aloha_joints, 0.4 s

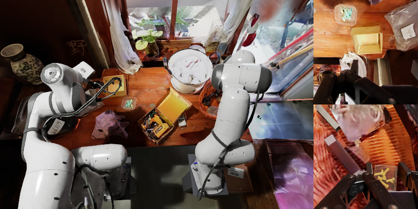R joints 0 32 -27 -119 34 125 5, 465 -466 18, -15 32 -93, 84 54 5, 48. L joints 3 -63 8 -161 3 127 7, 349 336 391, 48 -2 -88, 0 100 -2, 89. Camera -181 28 1105, 50 -2 -87, -5 -100 0
[0.055, -1.092, 0.145, -2.816, 0.046, 2.219, 0.114, 1.00, -0.002, 0.558, -0.464, -2.075, 0.589, 2.190, 0.086, 0.54]

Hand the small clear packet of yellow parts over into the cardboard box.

[0.055, -1.092, 0.145, -2.816, 0.046, 2.219, 0.114, 1.00, -0.001, 0.548, -0.468, -2.081, 0.585, 2.188, 0.088, 0.00]
